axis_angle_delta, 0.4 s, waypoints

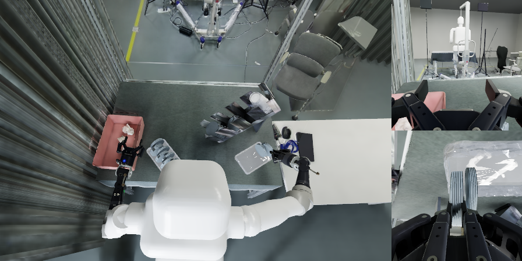R 399 -521 107, 61 37 -70, -51 86 1, 15. L 436 319 210, 97 -19 13, -19 -98 1, 89. Camera -15 -25 1223, 44 -1 -90, 1 -100 2

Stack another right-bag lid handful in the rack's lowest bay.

right position: -0.5 1.8 8.1; rotation: -0.78 -0.52 0.35 7.7; gripper: 0.0
left gripper: 8.8
